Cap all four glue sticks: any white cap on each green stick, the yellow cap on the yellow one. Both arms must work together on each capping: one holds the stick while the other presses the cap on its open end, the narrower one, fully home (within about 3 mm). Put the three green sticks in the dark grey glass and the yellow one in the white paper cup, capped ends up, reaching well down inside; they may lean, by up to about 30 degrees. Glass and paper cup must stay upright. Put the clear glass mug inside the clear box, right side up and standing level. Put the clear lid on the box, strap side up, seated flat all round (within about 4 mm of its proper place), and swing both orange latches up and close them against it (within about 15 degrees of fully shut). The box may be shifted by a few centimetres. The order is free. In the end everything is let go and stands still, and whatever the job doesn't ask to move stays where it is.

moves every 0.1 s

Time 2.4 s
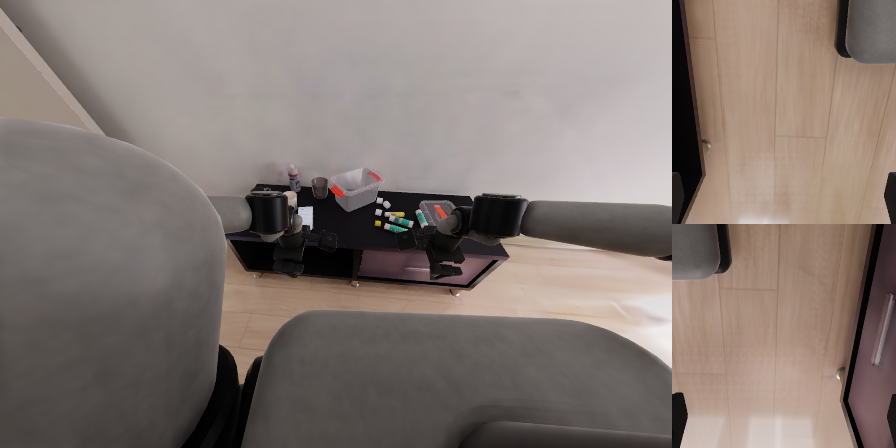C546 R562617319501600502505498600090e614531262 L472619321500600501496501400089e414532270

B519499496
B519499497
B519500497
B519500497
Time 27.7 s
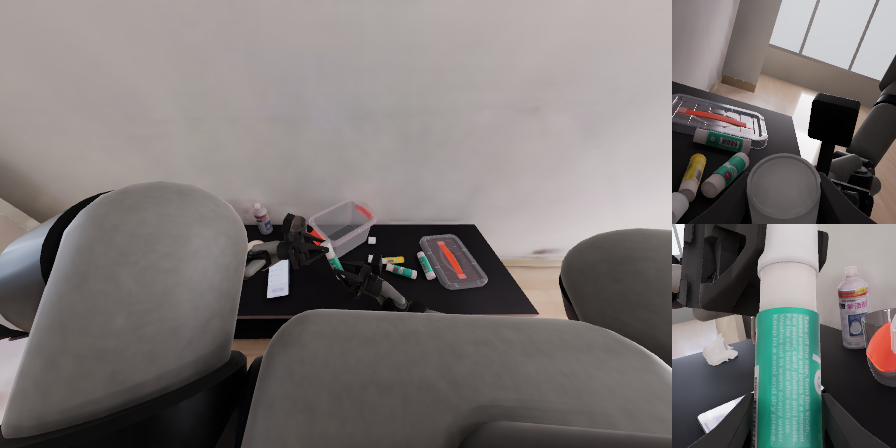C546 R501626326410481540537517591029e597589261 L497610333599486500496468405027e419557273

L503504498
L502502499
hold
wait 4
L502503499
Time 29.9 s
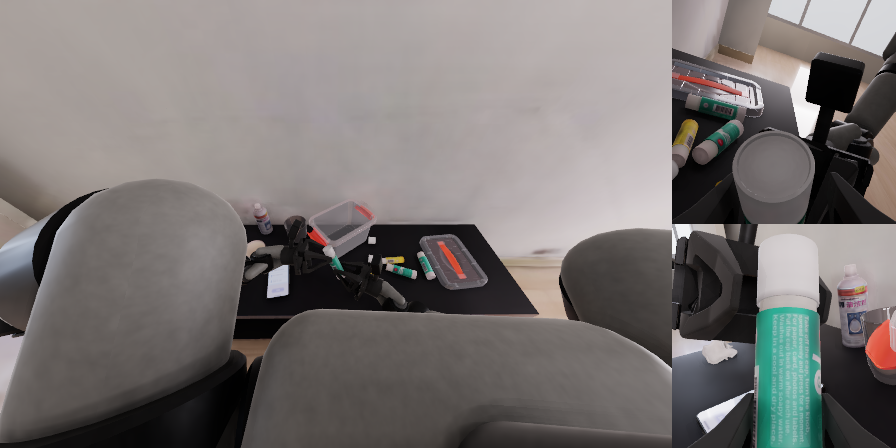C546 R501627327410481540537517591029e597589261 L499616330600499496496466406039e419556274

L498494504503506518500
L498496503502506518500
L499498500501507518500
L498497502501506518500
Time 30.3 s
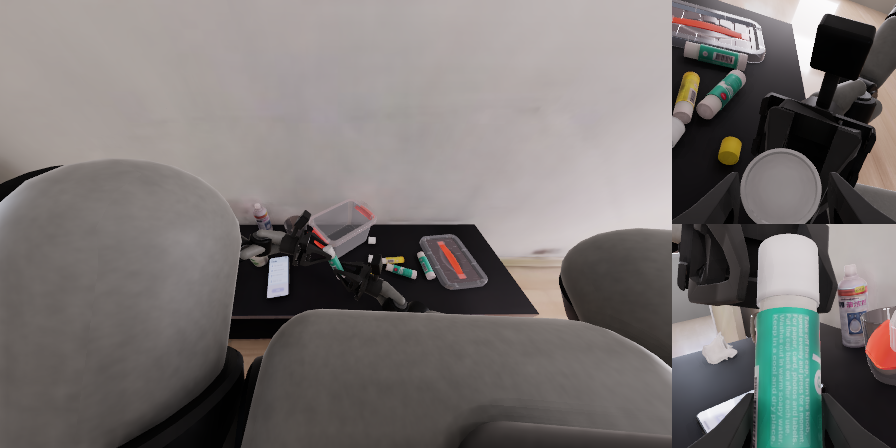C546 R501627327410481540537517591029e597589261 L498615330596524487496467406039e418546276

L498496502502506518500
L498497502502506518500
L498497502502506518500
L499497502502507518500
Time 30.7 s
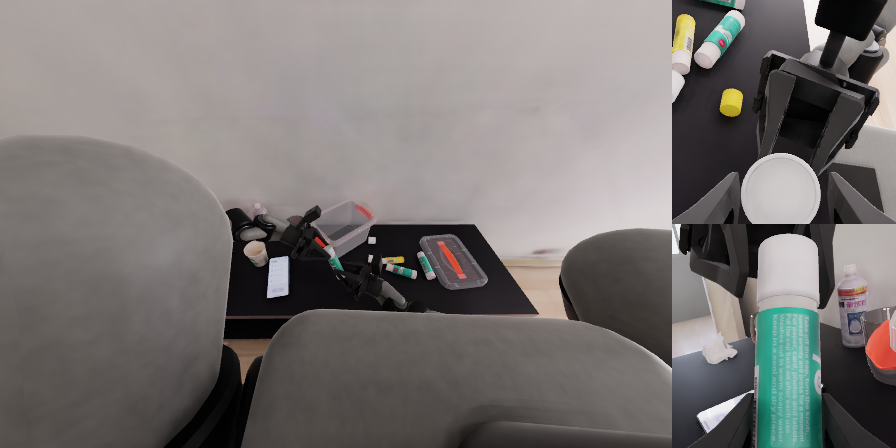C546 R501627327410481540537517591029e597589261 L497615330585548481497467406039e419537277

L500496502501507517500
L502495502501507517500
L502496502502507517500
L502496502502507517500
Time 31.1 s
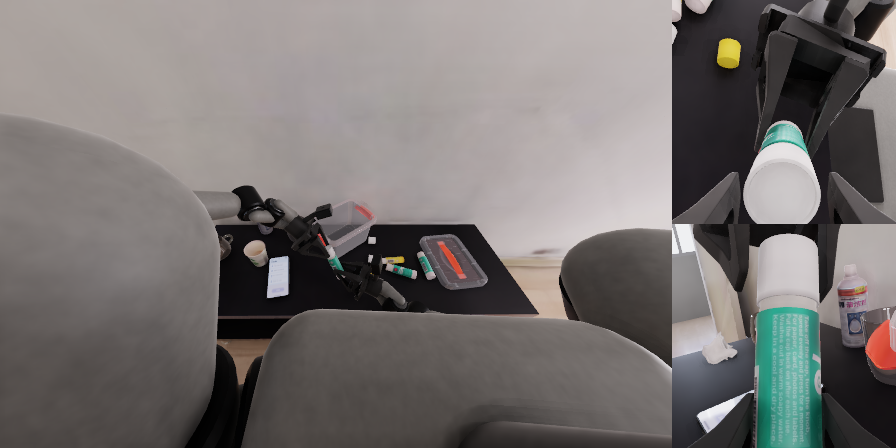C546 R501627327410481540537517591029e597589261 L496615331569568474497467406039e422531280

L502496502502507517500
L503496502502508517500
L503496501501508517500
L503496500500508517500
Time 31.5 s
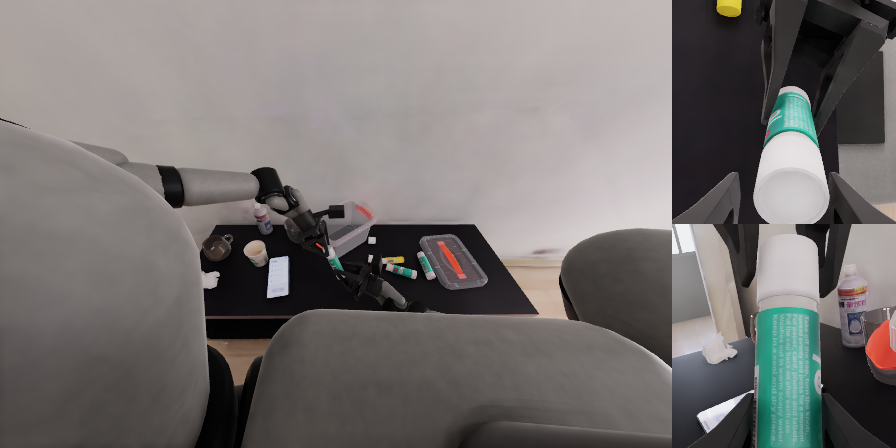C546 R501627327410481540537517591029e597589261 L495615332547583471498468405039e426527285

L503496499500508517500
L503496499500505510500
L504496499500503503500
L501498498e498503499
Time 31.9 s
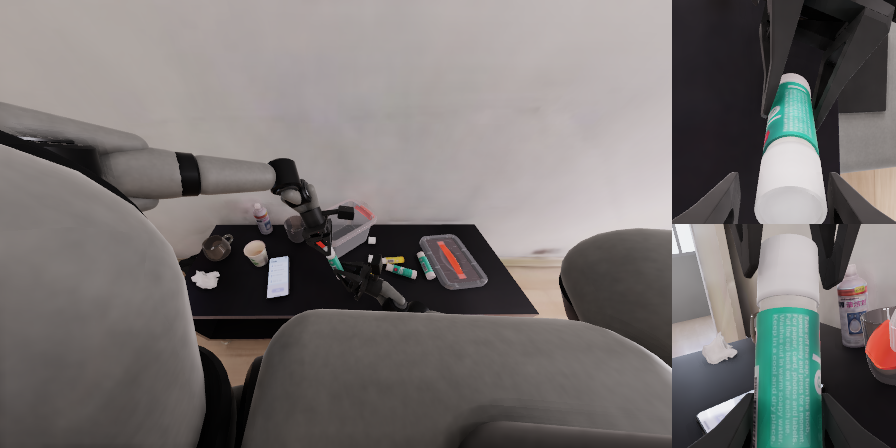C546 R501627327410481540537517591029e597589261 L496614332536589470496469405039e430525288

L499499497e497504499
L501500497
L498501497
hold
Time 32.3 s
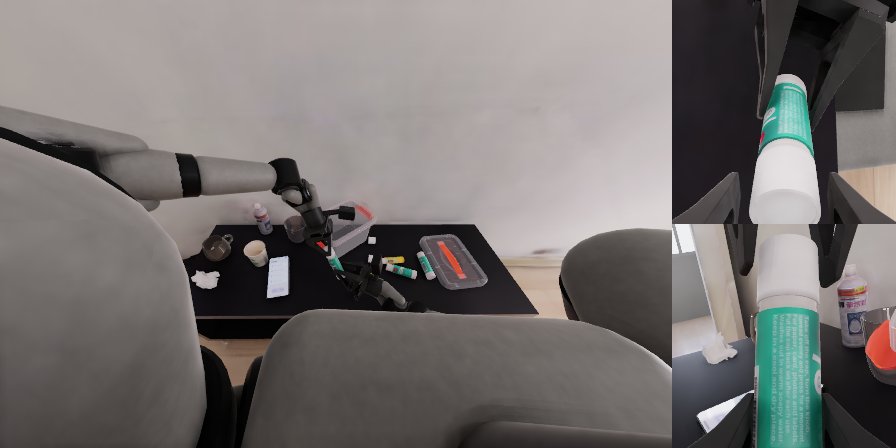C546 R501627327410481540537517591029e597589261 L497614331535589469495469405039e429525288

hold
hold
hold
hold
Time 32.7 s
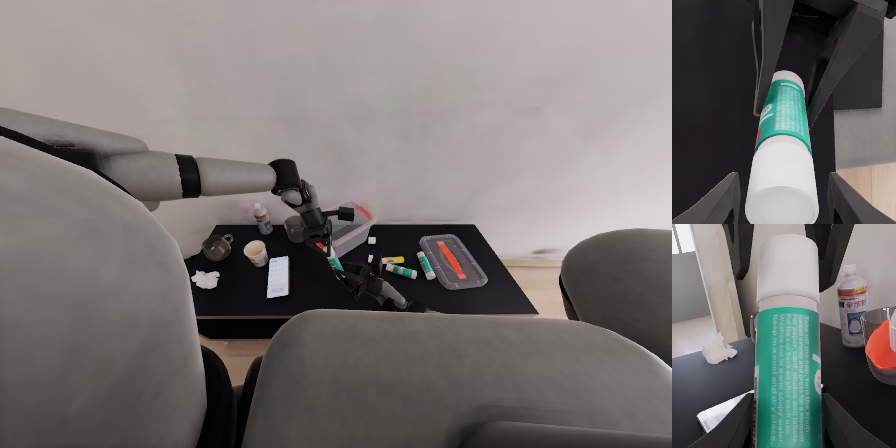C546 R501627327410481540537517591029e597589261 L496614331535588469496468405039e429526288

hold
hold
L501499500500500499462
L501500500500500500462
L501500500500500500474
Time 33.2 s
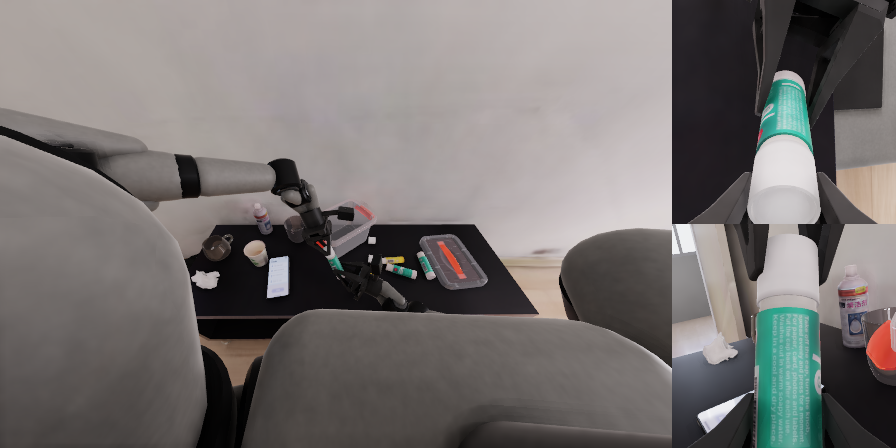C546 R501627326410481540537517591029e597589261 L496614331535588469496468405028e429526288

L501500500500500500474
L500500500500500500474
L502503499
L503505498
L503506498
L503505499
L504505499
L505506498
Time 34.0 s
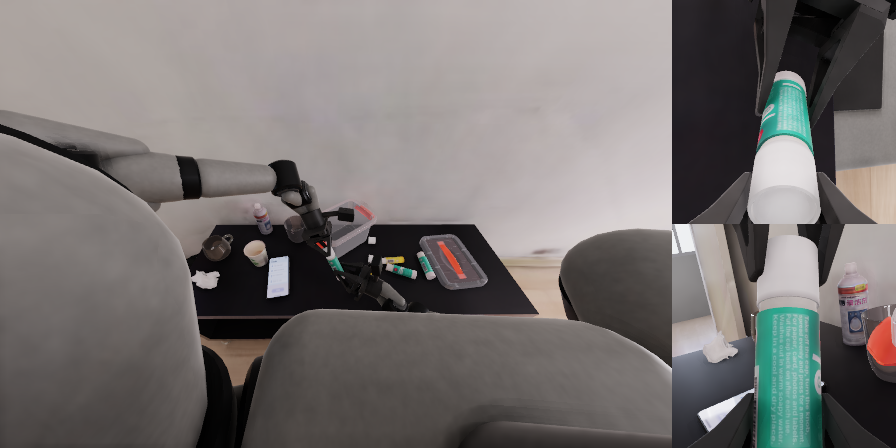C546 R501627326410482540537518591029e597590261 L496615331535588469496468405028e429526288

L505508498
L505508498
L505507498
R499497500 L504506498
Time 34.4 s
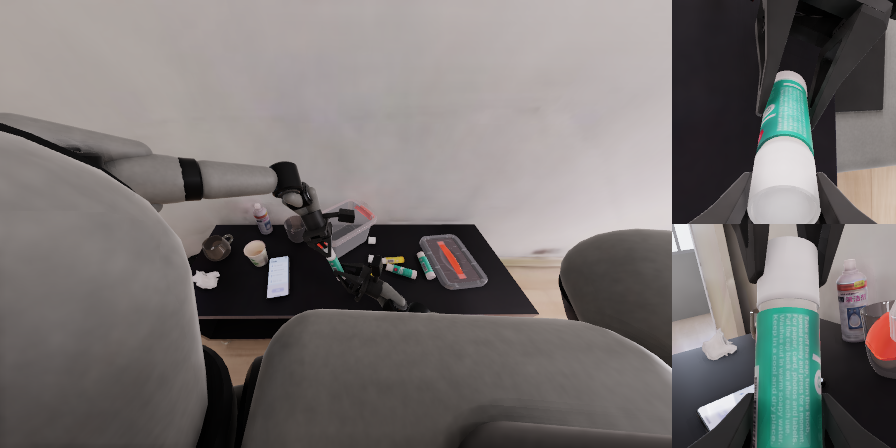C546 R501628326410482540537518591029e597589261 L497616331535588469496468405027e429527288

R499497500 L504505498
R499497500 L504505498
R499497500 L504505498
R499497500 L504505498
R499498500 L504505498
L503504499
L503504499
L503504499
L503504499
L503504499
L503504499
L503503499
L503503499
L503503499
L503503499
R500499500500500501521 L502502500
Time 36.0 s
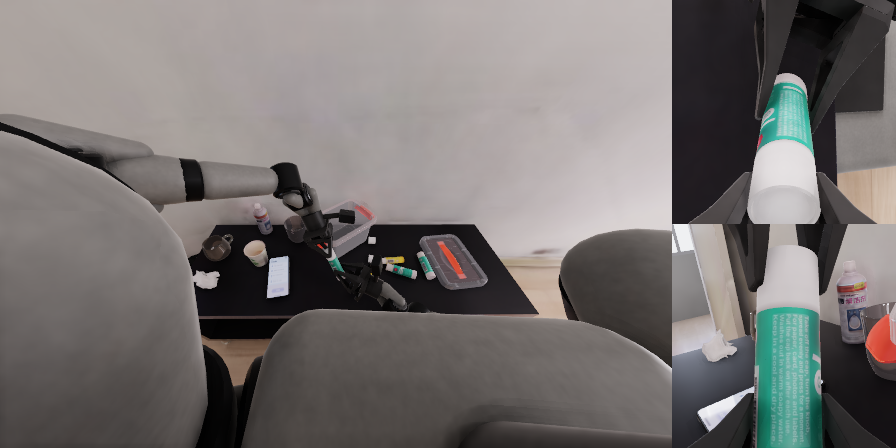C546 R501628326410482540537518591029e597590261 L497616330535588469496468405027e429527288

R500499500500500501521 L502501500
R500500500500499501519 L501500500
R504509500 L499497503
R505510499498501497500 L498495503
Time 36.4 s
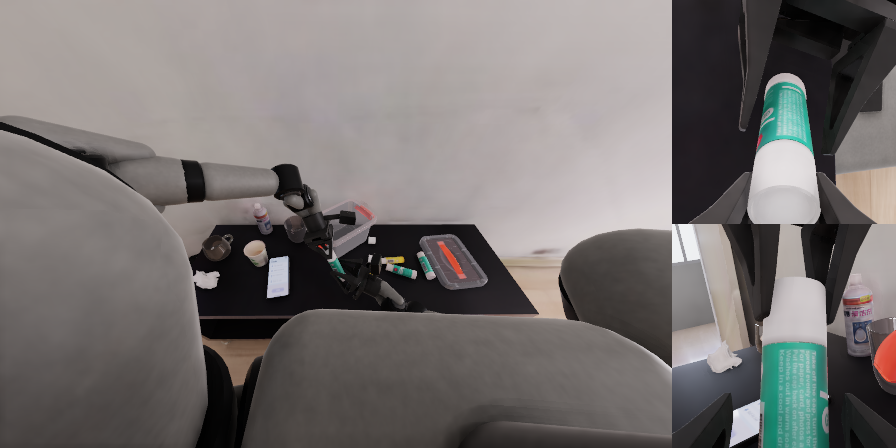C546 R500625326410479539536517592049e597590261 L497617330535588468496468405027e429527288

R503506499 L498494503
R516509497497501497500 L491484508
R528509493497501497500 L482473513
R536509491496501496500 L477466518502500501490
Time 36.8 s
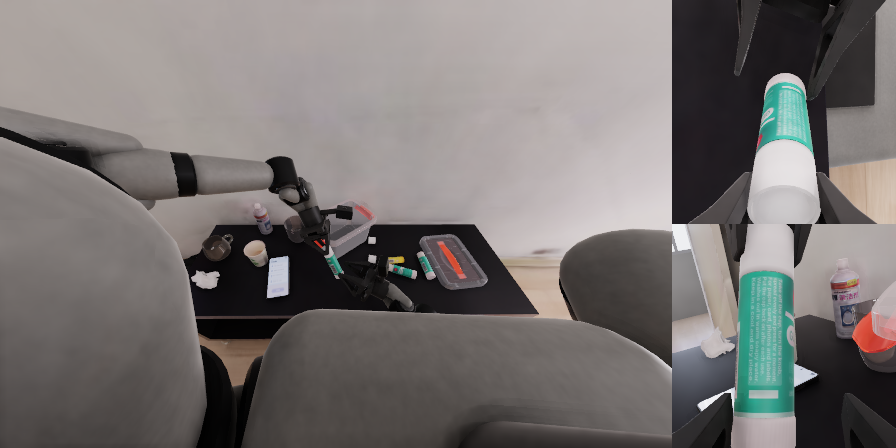C546 R507628325411484542538519590049e600587260 L494611331535588467495467406027e429524287

R523505492497500498500 L484476515
R516502497495501497500 L487476514503501502490
R515499502492502495500 L489471514503502503490
R521502505490503492500 L487463520505502503490
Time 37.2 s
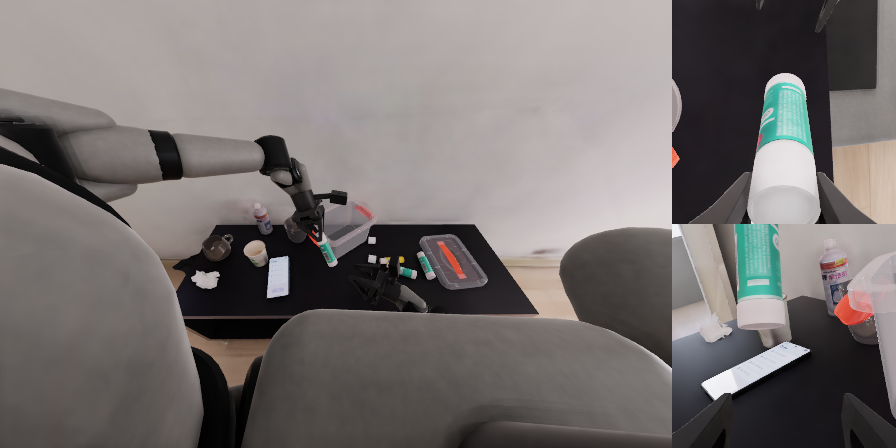C546 R514629324411492544541525588049e606580259 L490602336531590469494470405027e429519285

R516503505494503494500 L490472516504501502490
R514503503494503494500 L486482519504502504490
R515503504491503493500 L482485525506504506490
R520503505490503492500 L480483531507504506490
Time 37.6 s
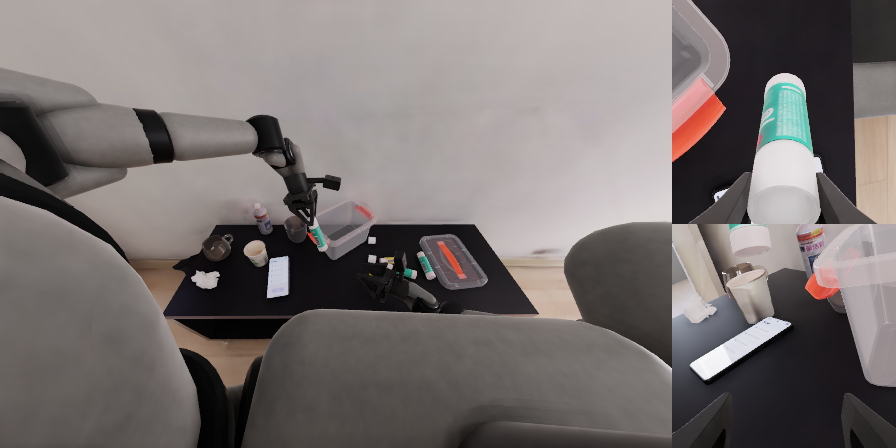C546 R520629326412504547546531583049e611573259 L484595345525593475493476403027e430516285

R516501506494503495500 L491483521505504503490
R513502503493503495500 L488490522505504504490
R515504502491503493500 L483494527506505506490
R520503504490503492500 L479494533507504507490
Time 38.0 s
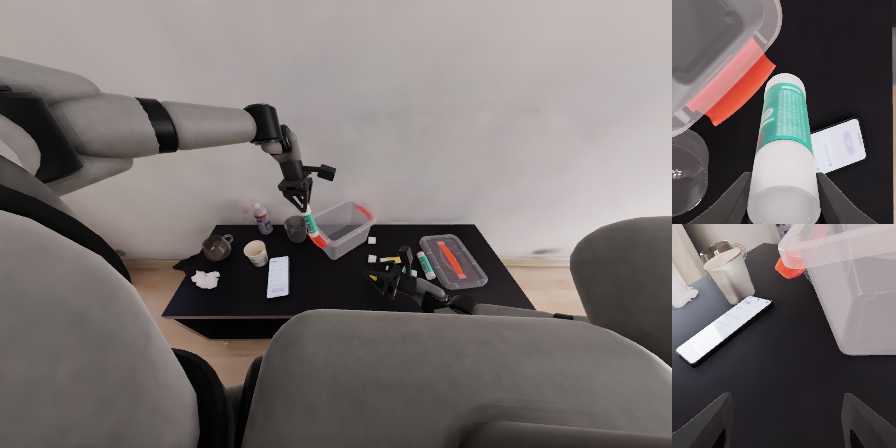C546 R526630328415516549552536578049e614566260 L477593355517597482489483402027e432515287

R516501506494503494500 L488494521504503504490
R514502503494503494496 L490497520504504504490
R516504502491503493500 L484500527506505506490
R520503504489503492500 L480501533507505506490
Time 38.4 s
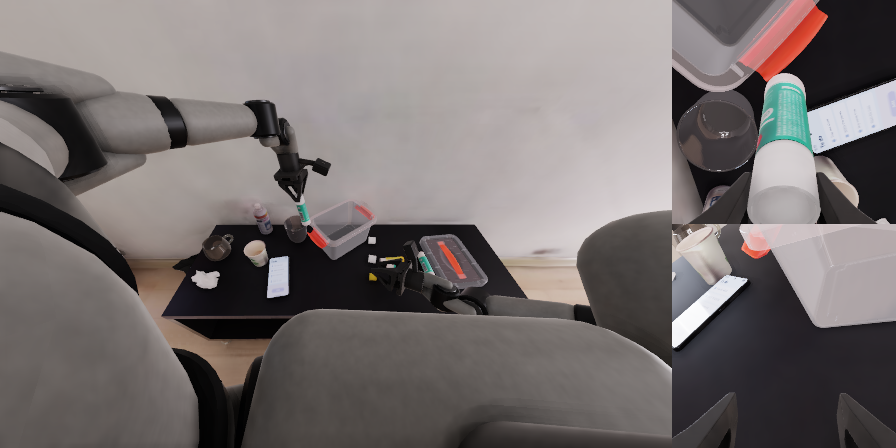C546 R532631329418528550557540572045e617558260 L472592366509599490484491402028e434516290

R515500506494503495500 L487501519503503504490
R513501504494503495500 L490508517503503504490
R516504502491503493500 L487513523505504505490
R520502504490504491500 L484517528506504505490
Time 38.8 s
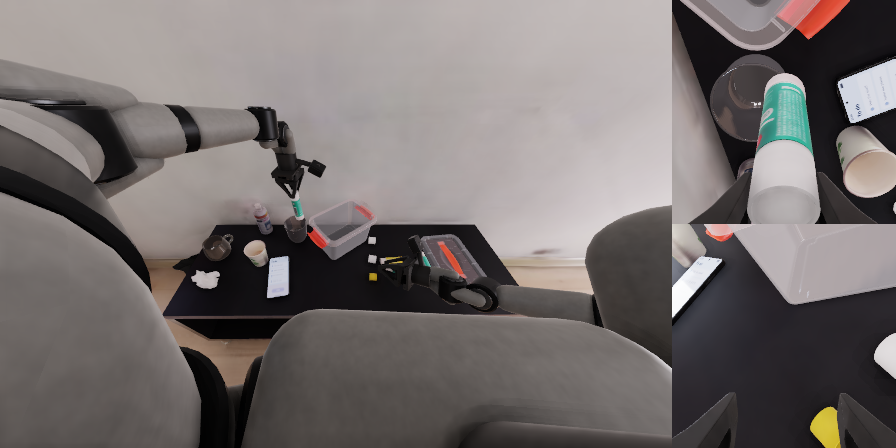C546 R539631331423540549563542565045e618552260 L466596375501600495480496402028e437520294

R515499505494503494500 L489511518504502503490
R513500503494502495500 L494516513503502502490
R516503503491503494500 L494524515504503502490
R520502505491504492500 L493531517504503503490
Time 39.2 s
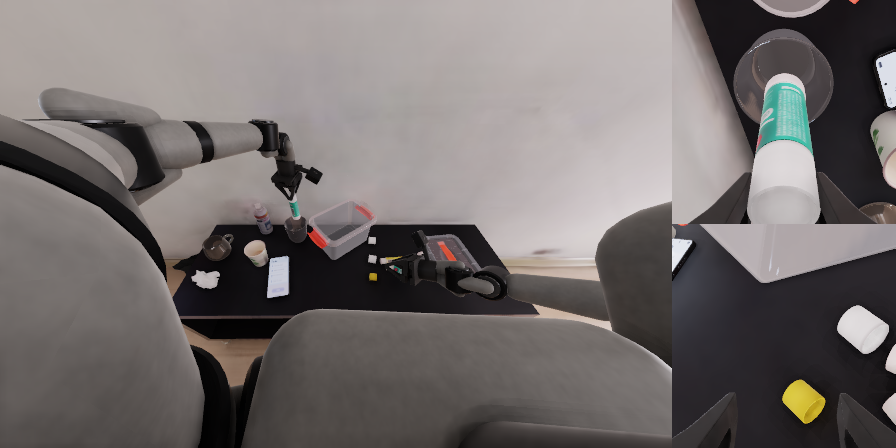C546 R544632332428551547569544557045e619547260 L462605381497600500477499403028e439525297

R514499505495503494500 L494523510
R518500506492503493500 L500507505
R526502508487504490500 L502496505
R532498514487506488500 L501493505
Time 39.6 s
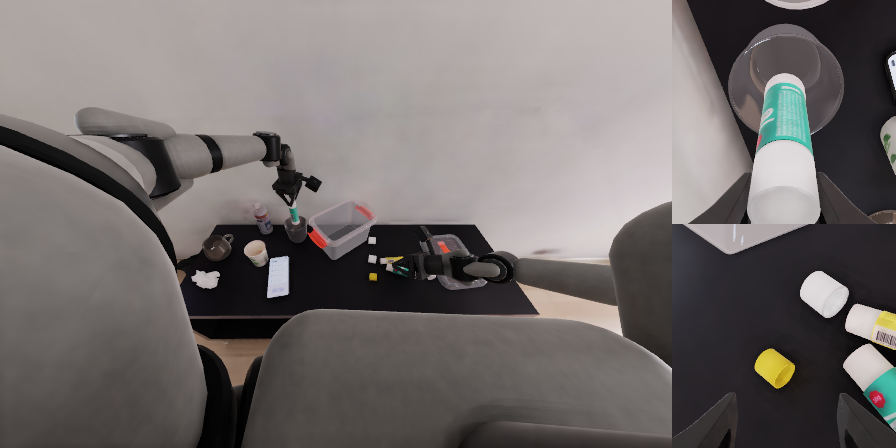C546 R552632334436565540576545547045e619542261 L461610382496600499476499403028e440529299

R533498514487506487500 L501494505
R531500510486505488495 L500494505
R529500512487505488495 L500494505
R527499513487505488500 L500495504
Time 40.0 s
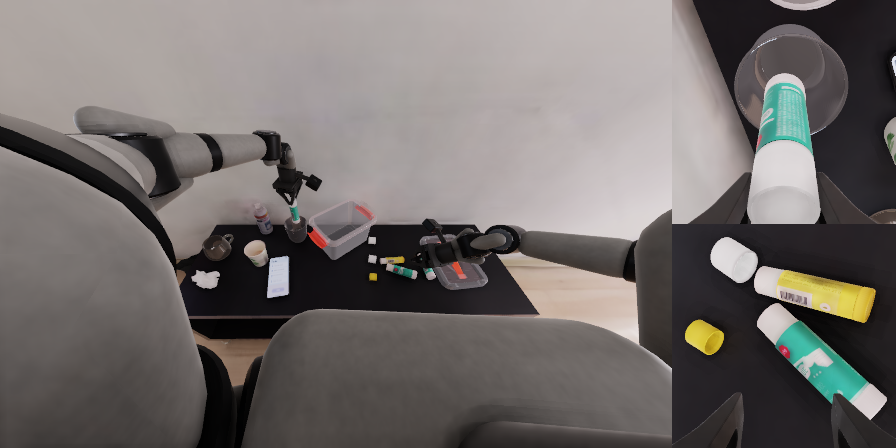C546 R566633337452583529586540531039e618539265 L462609382496600501476500403028e440528299

R526499511486505489500 L499497502
R525498512486505489500
R526499512486505489500
R524499511487504489500
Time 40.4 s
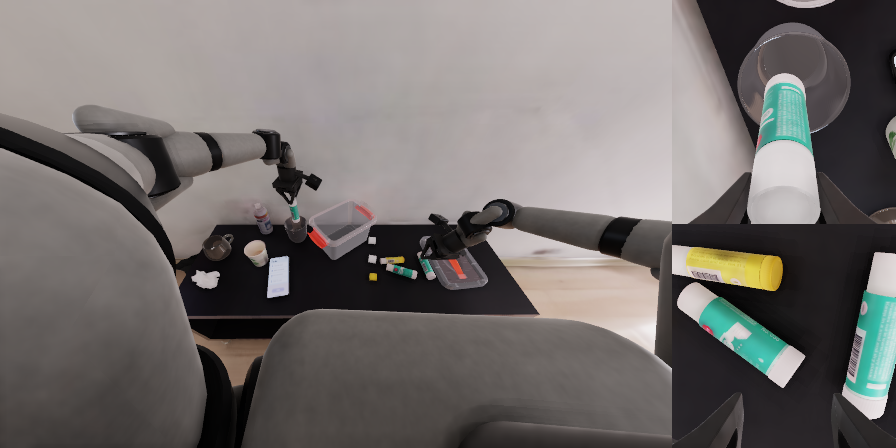C546 R578634340467594512594531516039e615540272 L462609383496600501476500403028e440528299

R520500509489503491500
R512500508492502494500
R506505506495502496500
R502509504497501497500e489500513
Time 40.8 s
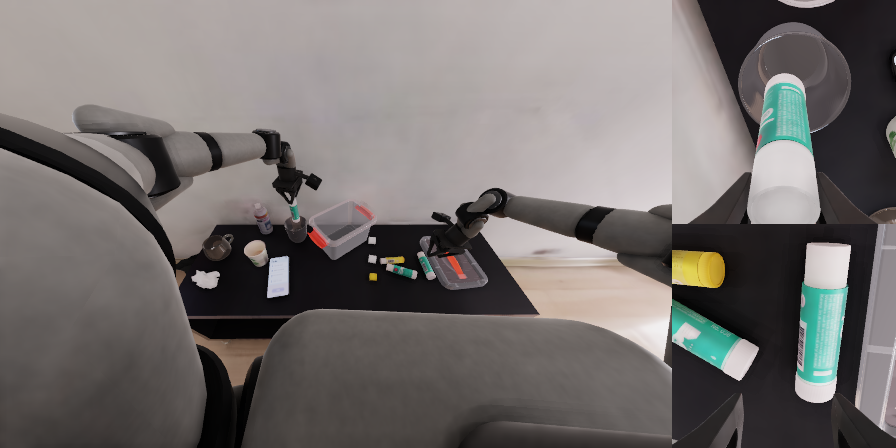C546 R584635342476597503597524510039e612542278 L462609383496600501476500403028e440528299

R501511501497500498500e490498511
R500508502498500499500
R499505504
R500505502499500499500
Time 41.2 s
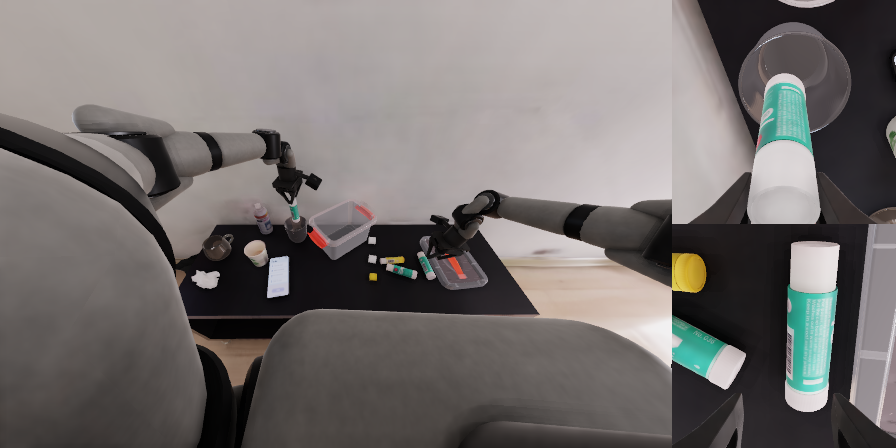C546 R585638343477597500597523508039e609542281 L462609383496600501476500403028e440528299

R501506501
R501506501498500498500e492498508
R501505501e491496508
R498504502
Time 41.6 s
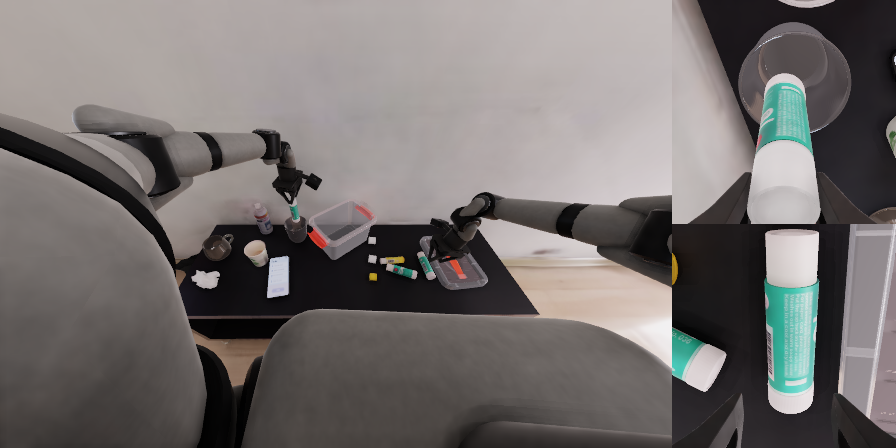C546 R587641341480598497598520507039e607542283 L462609383496600501476500403028e440528299

R497500505
R498500503
hold
hold
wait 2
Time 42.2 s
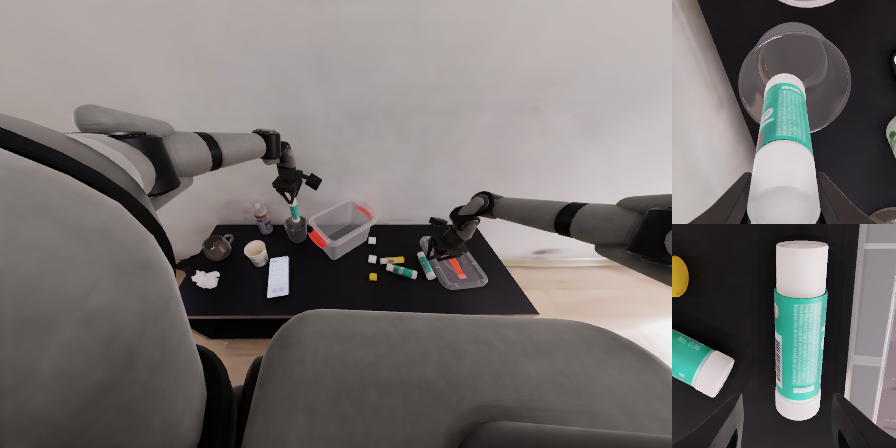C546 R586641343479598498597522507039e607543284 L462609383496600501476500403028e440528299

hold
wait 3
R498515500 L503502492
R497530501 L505504485501500501490
R495528498 L503504486
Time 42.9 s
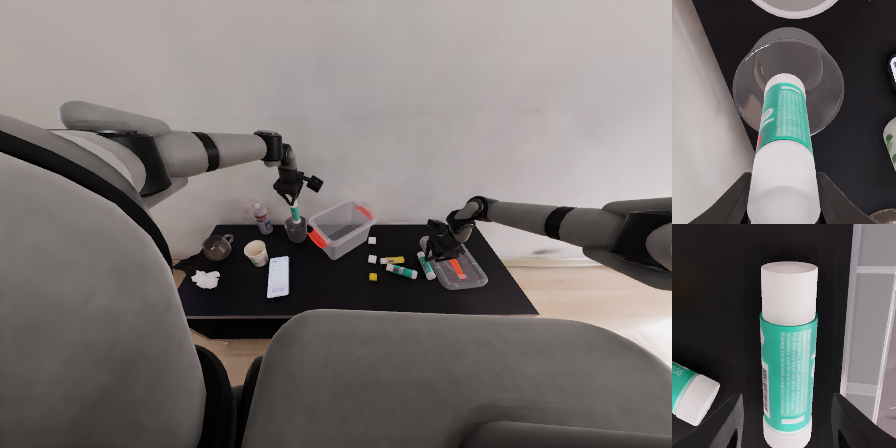C546 R586647344480598499598520507039e605546285 L463609380496600503475501403028e439527297

R494522497 L500513493
R496517500 L498521497
R497512501 L499531496
R497510499e494503505 L503538493
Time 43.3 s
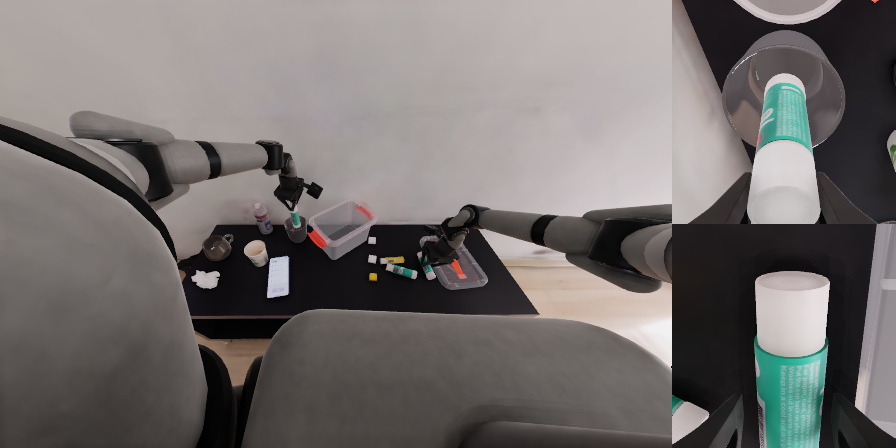C546 R585653344479598499597521507039e603550287 L462616380496600504475503403028e439530298

R499506499499499500461e495500504 L505538494
R499502498499499500461 L503538495
R499499499499500500472 L501531496
R499499499499500500472 L503524496
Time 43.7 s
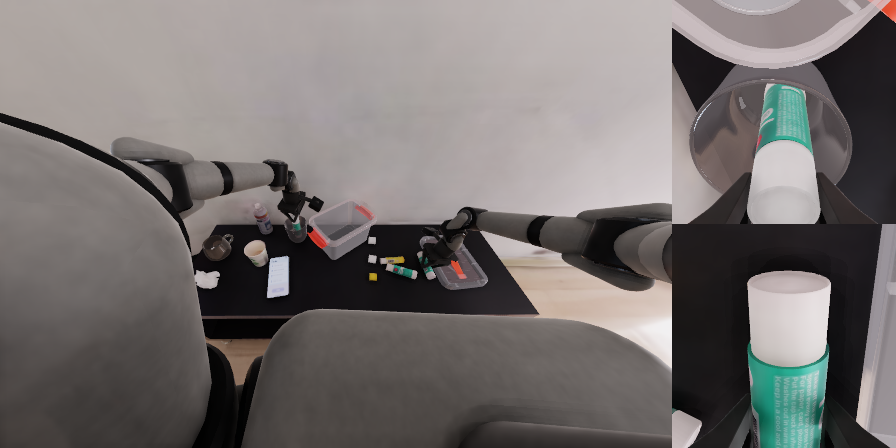C546 R585655343479598498597521508029e602550288 L462628378495600503476501403028e440536299

R499499499499500500472 L504513497499500500514
L504505499499500500511
L502502499499500500510
L501502499
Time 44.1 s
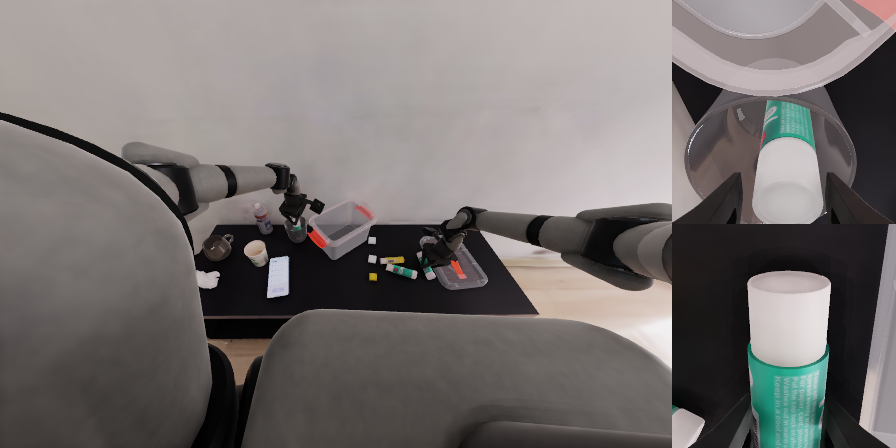C546 R584655343479598498597521508029e602550288 L463630378495600503476501403037e441538300

L501503498
L502503497
R501485499501498502490 L501502498
R502470498501496504490 L500501498
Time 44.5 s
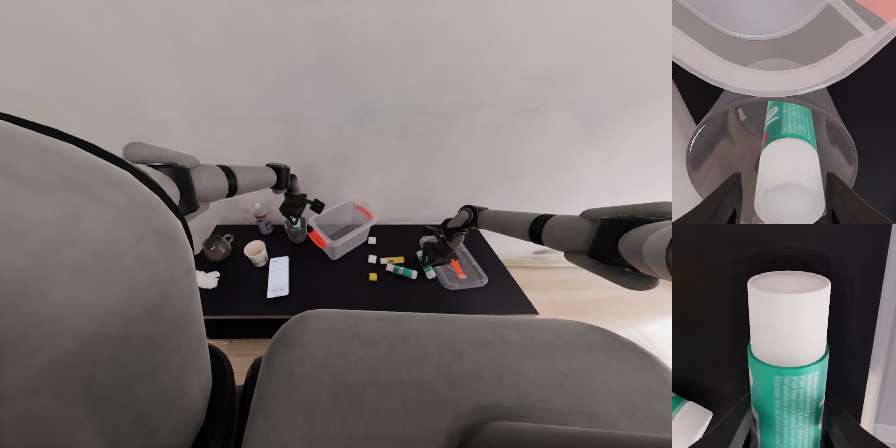C546 R584651344477597498597523510029e603548287 L463630379495600503476501403037e441538300

R506466498501497504490 L501501498
R507477493501493507490 L500501498
R502485487501489512490
R503491486501488510490 L504487496
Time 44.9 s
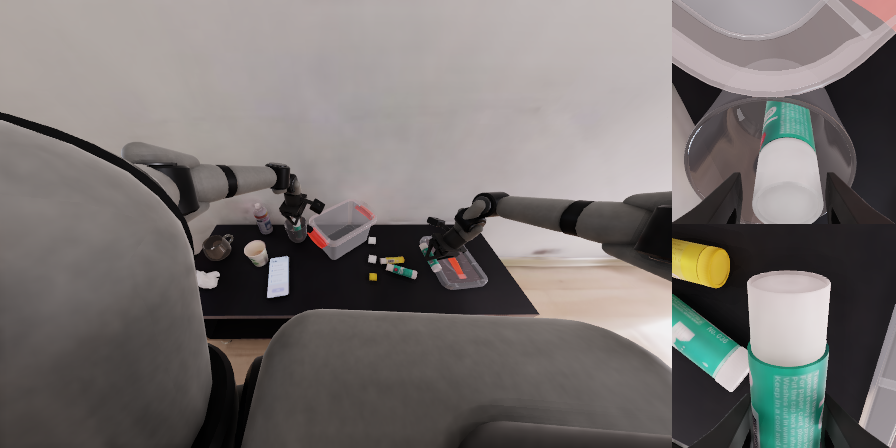C546 R583641342465593497591535521029e607540283 L463630378495600502476500403037e441537300

R504495490501490509490 L508472494
R501495494502491509490 L509463496
R500495494502492508490 L512473493503499500500
R501497491502491508490 L520485485503498499500
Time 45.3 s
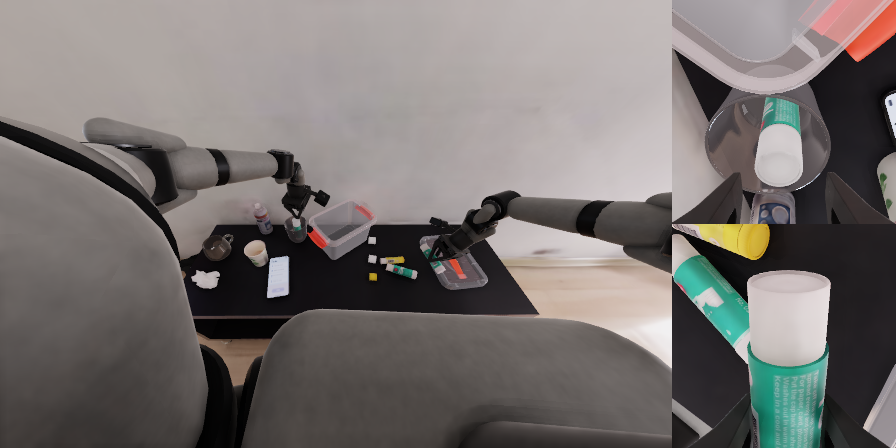C546 R583638340453588494582546533029e609538280 L469619374495600503476502403037e439530298

R501497491502491509490 L528494479
R502499493501495505490 L516495489
R502499494501494505490 L515491493
R499498492501491507490 L520491488503498500500
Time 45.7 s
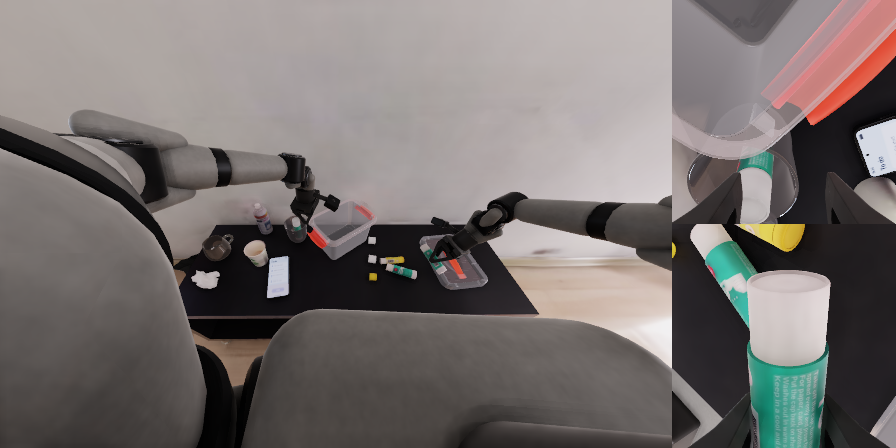C546 R582636338445583492574553542029e610537279 L477618367496600503478502403037e438528297

R500497491501491508490 L531490482503500498500e497496497
R502499493501495505490 L519494490e497499498
R502499493501494505490 L516497491502499499505
R501498491501492508490 L520497489503498500505
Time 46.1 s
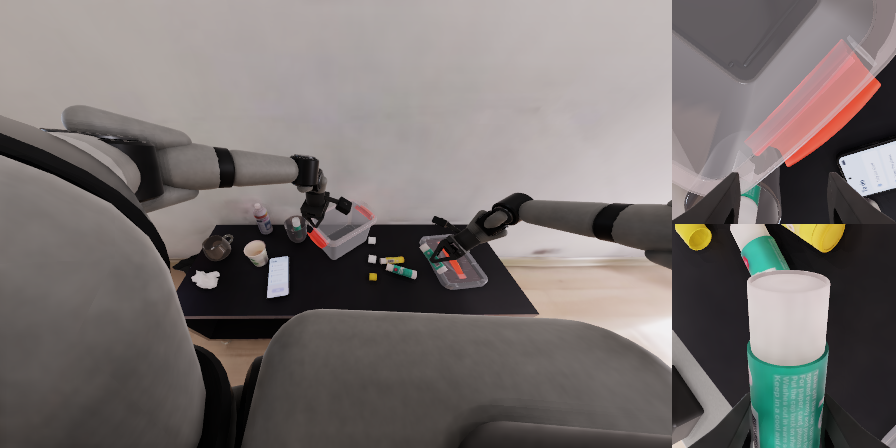C546 R581634337438578488564558550029e611537278 L486616361497600505478504402040e438527296

R500498490501491509490 L533495483
R503501491501495505490 L525496490
R503501491501494505490 L523498495503500499500
R501498491501492507490 L527501492503499499500
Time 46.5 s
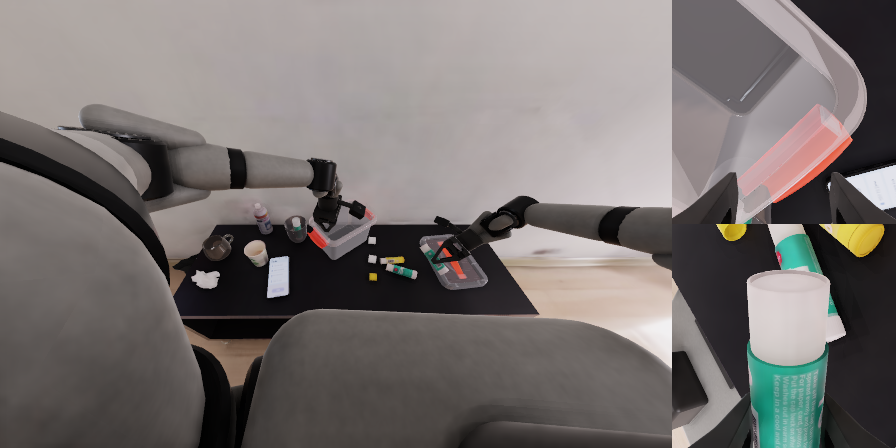C546 R580632335432572484553563557029e612537277 L496615357497600507479506402041e441528298

R500497490501491509490 L536502487502500498500
R502500492500494505490 L527502490
R503500493500494505490 L524506494
R501496494502492508490 L527509495502499499500
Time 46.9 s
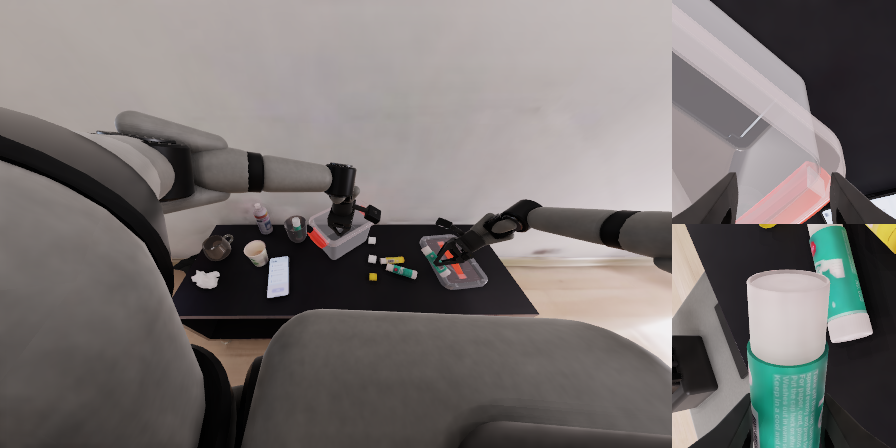C546 R580631332428565478541566563029e612538277 L507615353499600508478508403041e446530301

R499496492502491509490 L538512493502500498500
R500499493501494505490 L525508495
R502501496 L524509498501500499505
R502501498 L525513502502498499505
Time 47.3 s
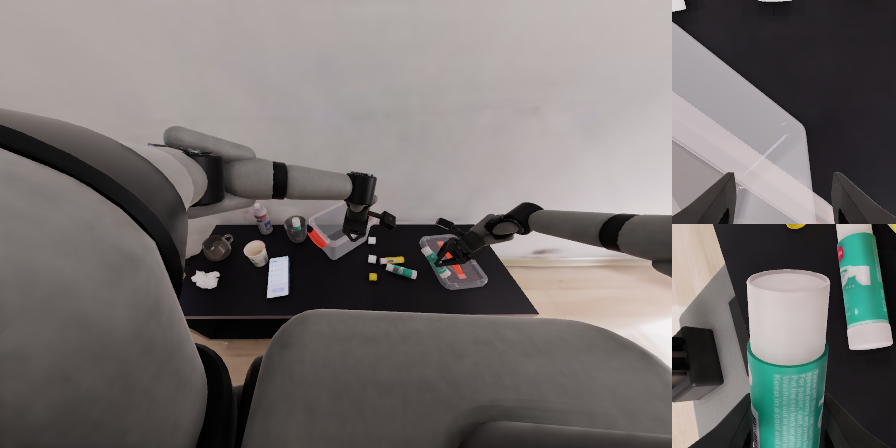C546 R580630331425561474533568566029e612539276 L518619351500600509479509403043e452535305

R502501498 L536517499502499498500
R502501498 L525510498
R502501498 L522512501
L523518504503499499500
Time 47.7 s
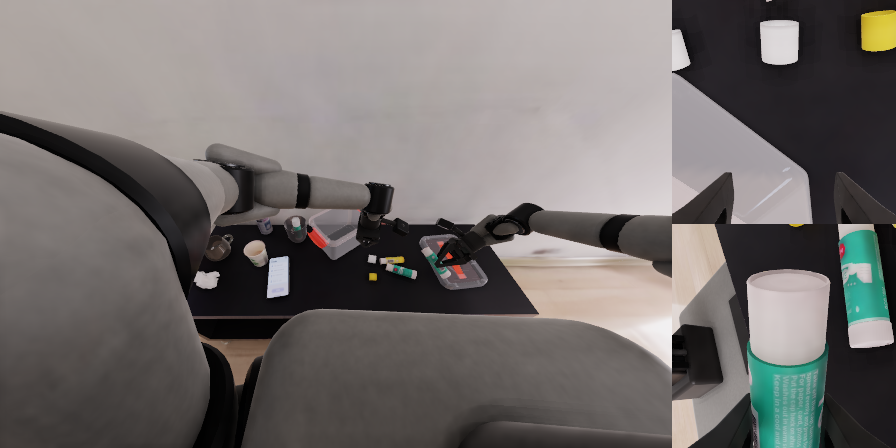C546 R580630331425561474532568566029e612539276 L528625350501599510480510403044e460542307

L528522501503500499500
L521515499
L510514503
L502517504
